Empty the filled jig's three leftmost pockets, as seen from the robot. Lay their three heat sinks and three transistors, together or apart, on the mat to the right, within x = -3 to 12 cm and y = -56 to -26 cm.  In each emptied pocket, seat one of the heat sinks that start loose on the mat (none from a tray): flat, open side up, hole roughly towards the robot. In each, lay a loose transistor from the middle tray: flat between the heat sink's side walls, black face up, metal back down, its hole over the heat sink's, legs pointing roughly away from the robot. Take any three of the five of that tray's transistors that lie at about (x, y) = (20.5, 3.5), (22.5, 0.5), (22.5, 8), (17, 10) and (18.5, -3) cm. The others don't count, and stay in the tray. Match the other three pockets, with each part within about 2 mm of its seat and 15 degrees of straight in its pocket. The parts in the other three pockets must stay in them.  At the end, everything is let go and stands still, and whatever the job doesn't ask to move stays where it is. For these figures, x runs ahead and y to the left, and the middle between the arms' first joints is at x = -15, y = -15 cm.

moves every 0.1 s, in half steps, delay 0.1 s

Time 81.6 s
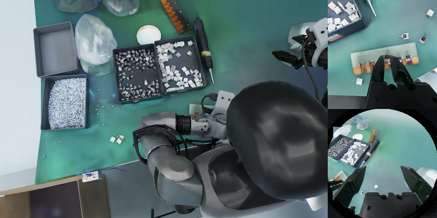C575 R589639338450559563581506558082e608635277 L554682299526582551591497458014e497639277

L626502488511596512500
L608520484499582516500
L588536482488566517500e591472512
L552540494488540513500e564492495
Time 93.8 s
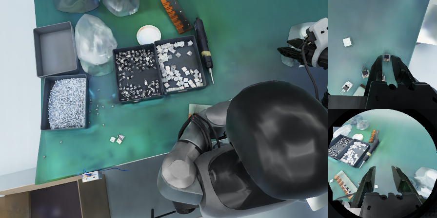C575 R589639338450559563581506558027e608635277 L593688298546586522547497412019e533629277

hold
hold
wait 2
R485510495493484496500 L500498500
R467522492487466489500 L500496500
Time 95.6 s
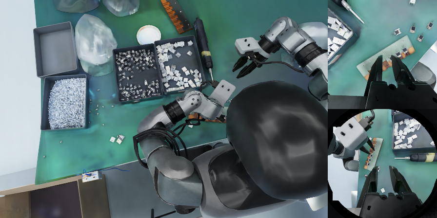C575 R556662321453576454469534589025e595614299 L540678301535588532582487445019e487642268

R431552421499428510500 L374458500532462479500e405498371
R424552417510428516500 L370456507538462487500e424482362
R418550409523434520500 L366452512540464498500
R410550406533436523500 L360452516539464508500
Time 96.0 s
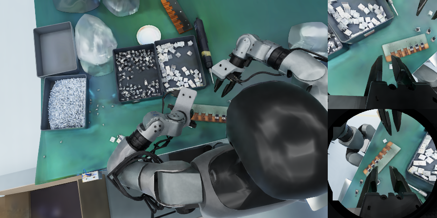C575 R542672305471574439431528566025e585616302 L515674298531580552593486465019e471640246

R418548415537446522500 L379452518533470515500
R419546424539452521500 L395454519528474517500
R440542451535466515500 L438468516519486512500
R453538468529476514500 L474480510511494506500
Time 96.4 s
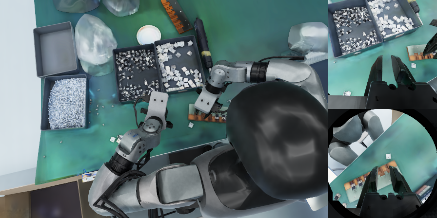C575 R530681289480583448411507546025e579619302 L496669300514573567598499480019e466632233

R474522490518488508500 L496490507
R486508498510494503500
R493500502
R492498504
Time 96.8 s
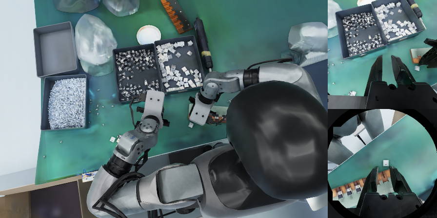C575 R527684288480586453409502542025e576620302 L495668301514572568598500480019e466631232

R492496504
R492496504
R494496505
R494496505
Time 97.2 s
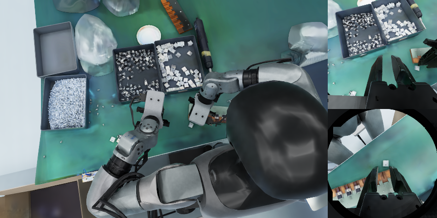C575 R527684288480586453409502541025e576620302 L495668301514572568598500480019e466631232

R495496503
R497498501
hold
hold
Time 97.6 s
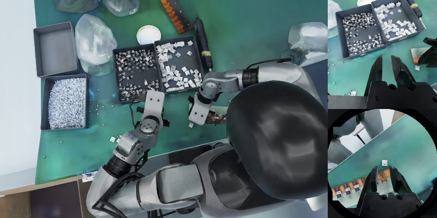C575 R527684288480586453409501541025e576620302 L495668300514572568598500480019e466631232

hold
R494504492
R490508486
R487518481500502500500
R490526480
R496528486
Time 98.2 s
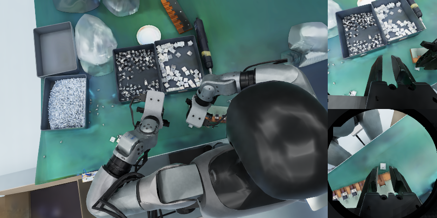C575 R524686285479586453409500541025e574621301 L495668300514572568598500480019e466631232

R501526496
R504520499
R505516497
R505510497
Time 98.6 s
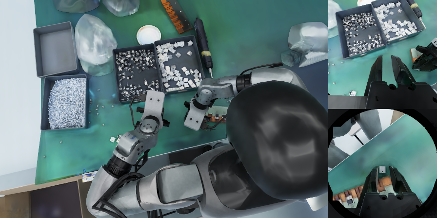C575 R523689285479586454409500542025e573623300 L495668300514572568598500480019e466631232

R505508497
R505506497
R506506495
R506506495
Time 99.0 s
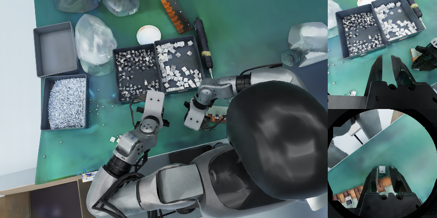C575 R523689285479586454409500542025e573623300 L495668300514572568598500480019e466631232

R506506495
R505506497
R505506497
R505506497
R505506497
R505506497
R505506497
R505506497
R505506497
R505506497
R505506497
R505506497
R505506497
R505500497
R503494497
R503488497
R501480498
R503474511
R504472520
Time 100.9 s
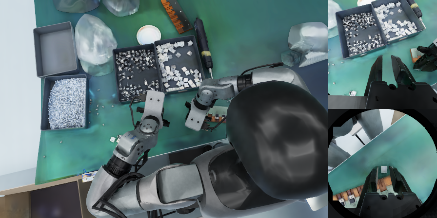C575 R525687285480587455409501542025e574623301 L495668300514572568598500480019e466631232

R502482520
R500490515
R498494512
R496494505
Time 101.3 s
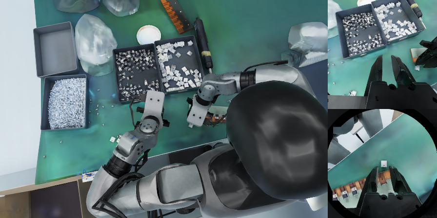C575 R526686288480587454409501542025e575622301 L495668300514572568598500480019e466631232

R497494503
R497496503
R496494501
R496494501
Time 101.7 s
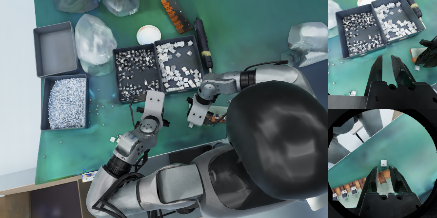C575 R526686288480587454409501542025e575622301 L495668300514572568598500480019e466631232

R496496499
R498496499
hold
hold
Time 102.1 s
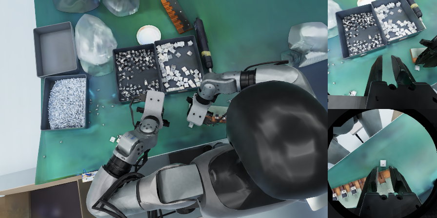C575 R525686288479586454409501542025e575621301 L495668300514572568598500480019e466631232

hold
R498502493
R496506486
R493510483
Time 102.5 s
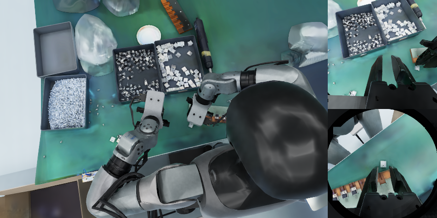C575 R525685287479586454409501542025e575622301 L495668300514572568598500480019e466631232

R494512479
R499518485
R502522492
R503522499
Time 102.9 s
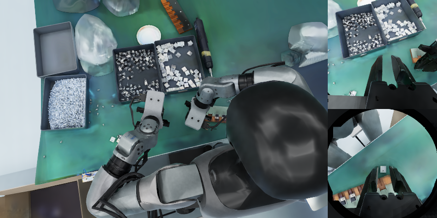C575 R524687284479586453409501542025e574623301 L495668300514572568598500480019e466631232

R504518501
R504512499
R504508499
R503506499
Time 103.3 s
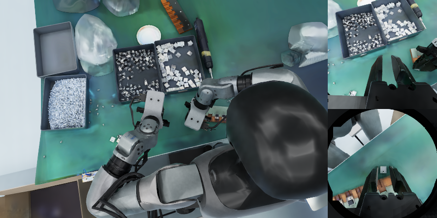C575 R524688285479586453409501543025e574624300 L495668300514572568598500480019e466631232

R503506499
R503506499
R503506499
R503504499
R502504501
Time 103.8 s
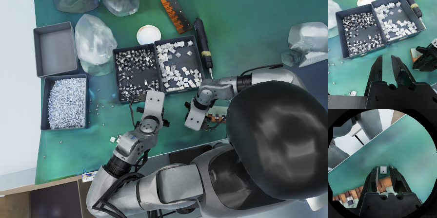C575 R524689285479586453409500542025e574624300 L495668300514572568598500480019e466631232

R503504499
R503504499
R503504499
R503504499
R503502499
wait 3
R503502499498500499506
R503502499498500499506
hold
hold
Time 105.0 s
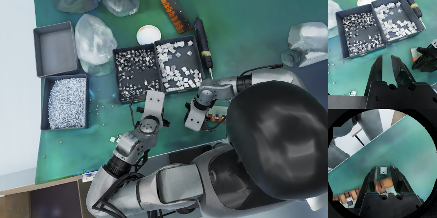C575 R524689284479586453409500541029e574624300 L495668300514572568598500480019e466631232

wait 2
R502498501
R502494501
R502486501
R501480503
R503474511
R500468519
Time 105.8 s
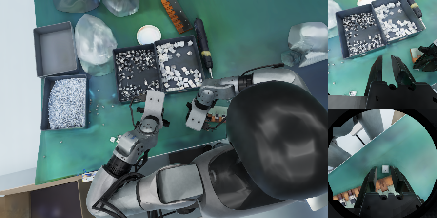C575 R526688285480587454409502542030e575623300 L495668300514572568598500480019e466631232

R500478521
R499488516
R494492511
R494492505
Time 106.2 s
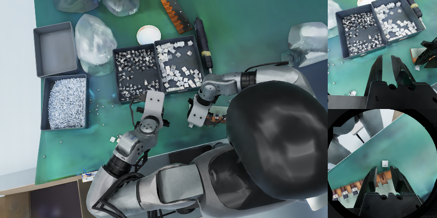C575 R527687288480586454409502542030e576622301 L495668300514572568598500480019e466631232

R493490502
R493490502
R494490500
R493490502
R496492501
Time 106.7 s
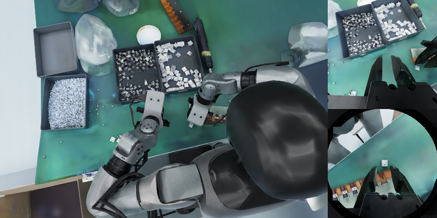C575 R526686288480586454409501542030e576622301 L495668300514572568598500480019e466631232

R496494501
R497496501
hold
hold
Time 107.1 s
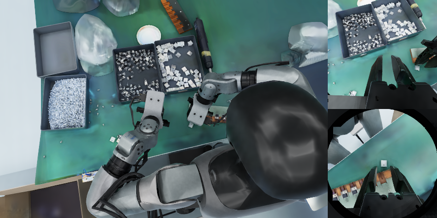C575 R526686288479586453409501542030e576622301 L495668300514572568598500480019e466631232

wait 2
R496504492
R494508486
R493512483
R494514479
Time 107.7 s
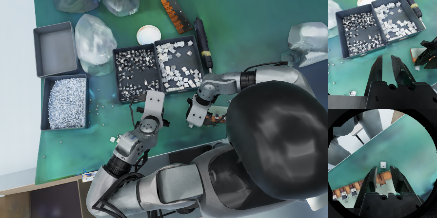C575 R525686287479586453409500542030e575622301 L495668300514572568598500480019e466631232

R499518485
R501522492
R503522497
R504518499
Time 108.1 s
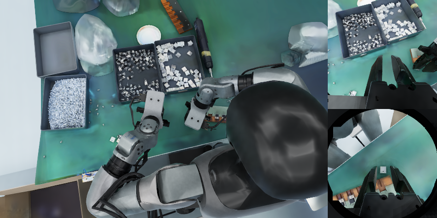C575 R524688285479585453409501542030e574624300 L495668300514572568598500480019e466631232

R504514499
R503510499
R503508497
R505508497
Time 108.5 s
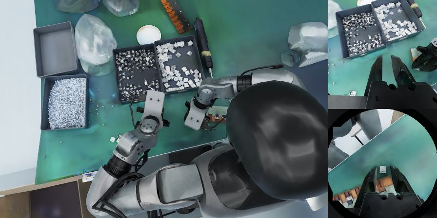C575 R524689285478586453409501542030e574625300 L495668300514572568598500480019e466631232

R505508497
R503506497
R504506499
R504504499
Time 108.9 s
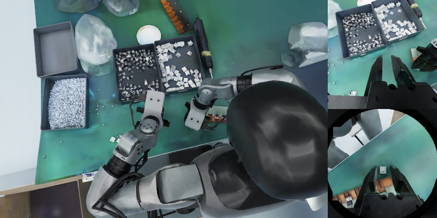C575 R524689285478586453409500541030e574625300 L495668300514572568598500480019e466631232

R504504499
R504504499
R503504499
R503504499
R504504499
R503504499
R503504499
R503504499501502498506
R503504499501502498506
R505504497
R505504497
R505504497
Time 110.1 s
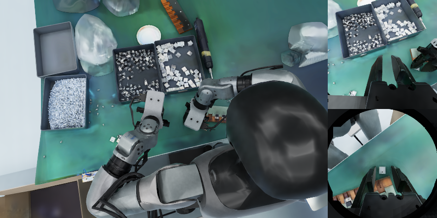C575 R523689285478586454409499542035e574625300 L495668300514572568598500480019e466631232

R507504498
R507500498
R505496497
R504488499
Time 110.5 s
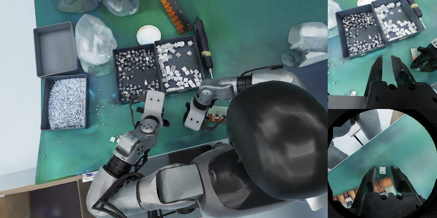C575 R524689284478586454409500543035e574624300 L495668300514572568598500480019e466631232

R504480501
R505474510
R502470520
R500478521
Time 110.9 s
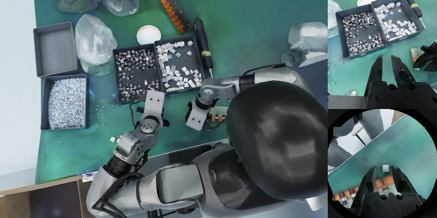C575 R526687286481587454410502543035e575623300 L495668300514572568598500480019e466631232

R497488516
R494492513
R493490508
R493490502
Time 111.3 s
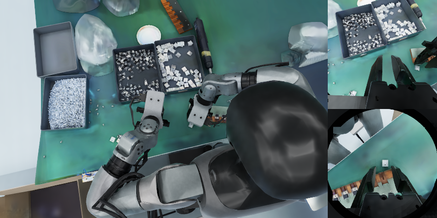C575 R527687288480587454410502543035e576623301 L495668300514572568598500480019e466631232

R493490502
R493490502
R491490501
R494492500
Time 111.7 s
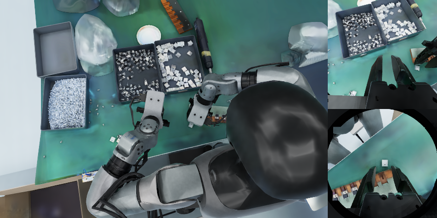C575 R526686288480586454409501542035e576623301 L495668300514572568598500480019e466631232

R496494501
R497496501
hold
hold
